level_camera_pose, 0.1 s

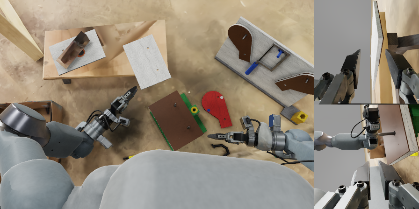R 192 1007 86, -99 10 8, 10 99 -1, 14. L -87 1061 273, 68 0 73, 0 100 -1, 35. Camera 1190, 0 98 20, 100 0 0
R548752272401510508510599499014 L478765318568500573500600499035

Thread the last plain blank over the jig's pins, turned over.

R548752272401510508510599500013 L480768322567500574500600500034
